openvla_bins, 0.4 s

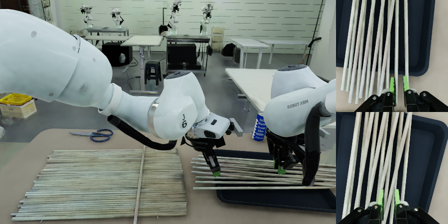R 372 187 698, 16 87 46, 10 45 -89, 18. L 153 190 679, 37 82 44, 8 44 -89, 17. Camera 554, 2 -89 -45

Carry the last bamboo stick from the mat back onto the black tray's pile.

42 116 147 130 64 95 51 59 143 93 130 64 96 51
